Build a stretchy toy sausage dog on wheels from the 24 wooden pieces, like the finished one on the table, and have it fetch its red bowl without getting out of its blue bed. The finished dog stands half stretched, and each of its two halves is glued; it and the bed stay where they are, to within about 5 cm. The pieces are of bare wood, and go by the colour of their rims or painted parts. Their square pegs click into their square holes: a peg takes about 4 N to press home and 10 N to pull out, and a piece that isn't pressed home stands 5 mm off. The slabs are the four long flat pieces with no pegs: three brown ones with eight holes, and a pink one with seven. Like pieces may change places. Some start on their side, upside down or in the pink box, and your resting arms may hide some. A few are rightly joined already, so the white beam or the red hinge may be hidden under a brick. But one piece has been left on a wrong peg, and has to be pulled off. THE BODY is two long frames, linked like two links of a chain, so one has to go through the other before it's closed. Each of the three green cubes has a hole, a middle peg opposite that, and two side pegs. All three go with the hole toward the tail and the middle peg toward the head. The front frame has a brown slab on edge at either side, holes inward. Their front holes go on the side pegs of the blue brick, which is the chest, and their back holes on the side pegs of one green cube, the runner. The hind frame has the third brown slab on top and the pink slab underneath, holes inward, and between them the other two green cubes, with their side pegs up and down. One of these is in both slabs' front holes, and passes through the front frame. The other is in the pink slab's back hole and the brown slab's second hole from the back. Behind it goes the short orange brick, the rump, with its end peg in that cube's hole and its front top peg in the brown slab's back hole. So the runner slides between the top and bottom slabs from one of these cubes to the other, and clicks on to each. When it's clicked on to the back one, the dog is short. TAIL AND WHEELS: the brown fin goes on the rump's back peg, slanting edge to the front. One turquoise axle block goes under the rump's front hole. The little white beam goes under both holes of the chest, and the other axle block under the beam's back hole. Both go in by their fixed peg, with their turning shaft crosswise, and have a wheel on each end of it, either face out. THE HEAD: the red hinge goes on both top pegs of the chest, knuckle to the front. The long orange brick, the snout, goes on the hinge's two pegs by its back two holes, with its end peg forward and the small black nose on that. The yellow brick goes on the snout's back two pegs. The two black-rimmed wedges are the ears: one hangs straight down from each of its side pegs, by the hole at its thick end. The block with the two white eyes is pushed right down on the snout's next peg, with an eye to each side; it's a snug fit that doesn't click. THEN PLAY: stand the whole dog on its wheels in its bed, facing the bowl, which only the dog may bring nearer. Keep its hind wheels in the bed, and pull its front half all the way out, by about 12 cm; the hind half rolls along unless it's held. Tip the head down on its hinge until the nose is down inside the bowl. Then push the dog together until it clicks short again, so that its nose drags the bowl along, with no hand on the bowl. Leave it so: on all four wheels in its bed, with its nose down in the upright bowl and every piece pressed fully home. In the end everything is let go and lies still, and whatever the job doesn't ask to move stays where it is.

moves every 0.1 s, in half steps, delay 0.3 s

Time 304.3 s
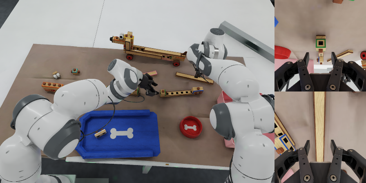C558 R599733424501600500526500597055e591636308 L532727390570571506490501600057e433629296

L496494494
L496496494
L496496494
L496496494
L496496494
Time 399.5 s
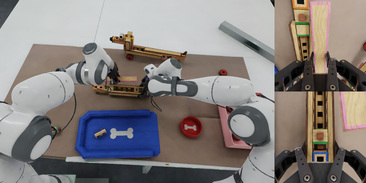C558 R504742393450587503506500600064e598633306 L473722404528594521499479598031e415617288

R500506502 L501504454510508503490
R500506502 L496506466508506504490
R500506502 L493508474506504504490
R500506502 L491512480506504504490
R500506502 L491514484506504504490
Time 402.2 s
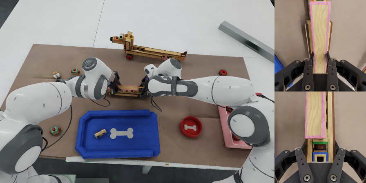C558 R504742393450587503506500600064e598633306 L474727393528593526505472596031e412614283

R500506502
R500506502
R500506502 L502498500
R500506502 L504498500
R500506502 L506498500
R500506502 L506498500
R500506502 L506504500
R500506502 L506510500
R500506502 L506512500
R500506502 L506514500
R500506502 L506516502
R500506502 L508516504
R500506502 L508516506
R500506502 L510518507
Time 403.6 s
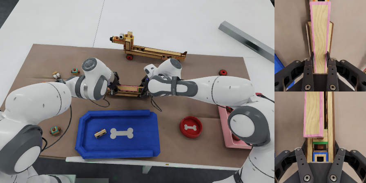C558 R504742393450587503506500600064e598633306 L473728392527593525506472596031e412614283

R500506502 L510518507
R500506502 L511518509
R500506502 L511516509
R500506502 L513516511
R500506502 L513514511
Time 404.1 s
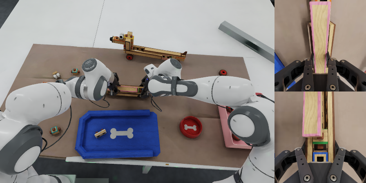C558 R504742393450587503506500600064e598633306 L473729392527593525506473596031e412614283

R500506502 L513514511
R500506502 L513514511
R500506502 L511510509
R500506502 L508508508
R500506502 L504510506
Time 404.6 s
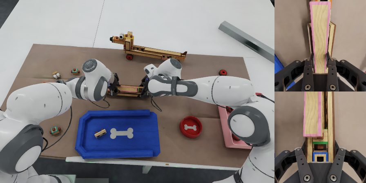C558 R504742393450587503506500600064e598633306 L473730392527593525505472596031e413615283

R500506502 L504510506
R500506502 L500510504
R500506502 L498510504
R500506502 L498510504
R500506502 L498508504
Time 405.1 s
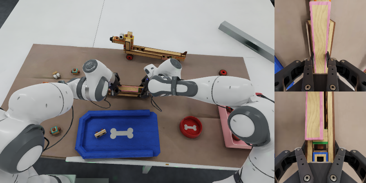C558 R504742393450587503506500600064e598633306 L475730393528592526505472596031e413615283

R500506502 L498506504
R500506502 L498506504
R500506502 L500506504
R500506502 L500506502
R500506502 L502506502
R500506502 L502506502
R500506502 L504506502
R500506502 L504506502
R500506502 L504506502
R500506502 L504506500
R500506502 L504506500
R500506502 L504506500
R500506502 L504506500
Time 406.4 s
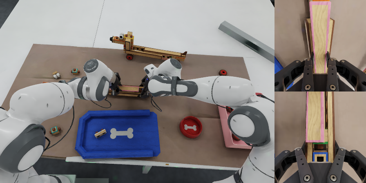C558 R504742393450587503506500600064e598633306 L476730393529592526505471596031e414615284

R500506502 L504506500
R500506502 L504502500
R500506502 L504502500
R500506502 L506502500
R500506502 L508502500
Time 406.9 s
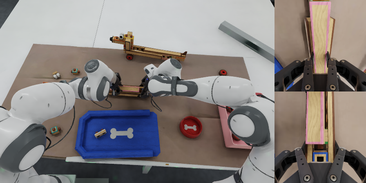C558 R504742393450587503506500600064e598633306 L476730393528592526506471596031e414615284

R500506502 L508502500
R500506502 L510502499
R500506502 L512502499
R500506502 L514502499
R500506502 L514502499
R500506502 L516502499
R500506502 L518502499
R500506502 L516502505
R500506502 L517502509
R498506502 L513502517
R498506502 L509502523
R498506500 L507502522
R496506500 L501504518
R496506498 L495504514
R494506496 L495504514486498503490
R494506496 L495506514474498503490
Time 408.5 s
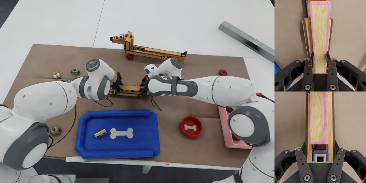C558 R505742394450587504507500600064e598633306 L477730395528592526506471596031e415616285

R494506496 L495506516466498504490
R494506496 L495506516462498504490
R494506496 L495506516462498504490
R494506496 L495504516462498504490
R494506496 L495504512474498503490
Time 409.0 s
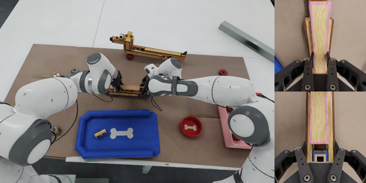C558 R505742394450587504507500600064e598633306 L477730395528595516506482598031e416617288

R494506496 L493500510484498503490
R494506496 L492500508494498504490
R494506496 L492500508
R494506496 L492500508
R494506496 L492500508
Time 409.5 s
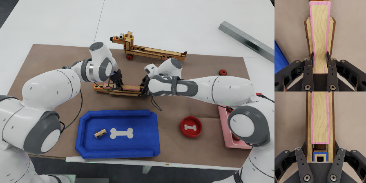C558 R505742394450587504507499600064e598633306 L477731396527596498507500600031e419621294

R494506496 L492500508
R494506496 L492500508
R494506496 L492500508
R494506496 L492500508
R494506496 L494506502496498504490
R494506496 L494512498494498504490
R494506496 L496518492490500505490
R494506496 L495520490490500507490
R494506496 L493526488488500507490
R494506496 L491532484488500507490
R494506496 L491538480488500507490
R494506496 L491536480488500507490
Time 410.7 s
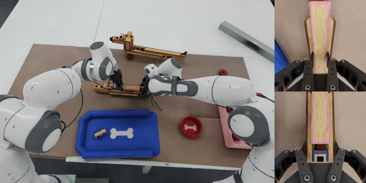C558 R505742394450587504507499600064e598633306 L477731396527596497507501600031e419622295

R494506496 L489540477488500507490
R494506496 L486546473488500509490
R494506496 L486552471488500509490
R494506496 L486552471488500509490
R494506496 L484556469490500509490
R494506496 L484560467492500508490
R494506496 L482564465493500510490
R494506496 L482568463495500510490
R494506496 L482568463495500510490
R494506496 L482568463495500510490
R494506496 L482568463495500510490
R494506496 L482568463495500510490
R494506496 L482568463495500510490
R494506496 L482568463495500510490
R494506496 L482568463495500510490
R494506496 L482568463495500510490
R496504498 L489542477496500506490
R498502500 L495516490498500502490
R500500502 L500500500500500500490
R500500502500500500517 L500502500500500500518
R500500502500500500517 L500502500500500500518
R500500502500500500517 L500502500500500500518
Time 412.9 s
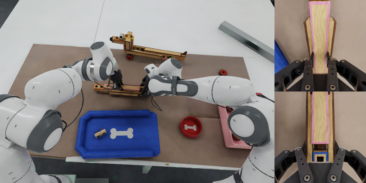C558 R505742394450587504507499600064e598633306 L477732396527596496507502600031e420622296

R498500502500500500514 L500500500500500500514
R496494502 L496496500
R494488502 L494488500
R494486504 L494488500
R494488502 L494490500
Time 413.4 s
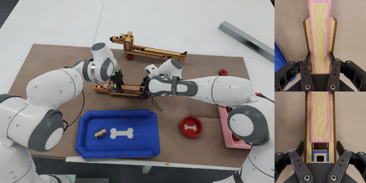C558 R506744394450587503507500600081e598633307 L478734396527596496507502600049e420623296

R496490500 L494490498
R500494498 L496492496
R502496498 L498494494
R504498498 L498494492
R514472497 L492472492
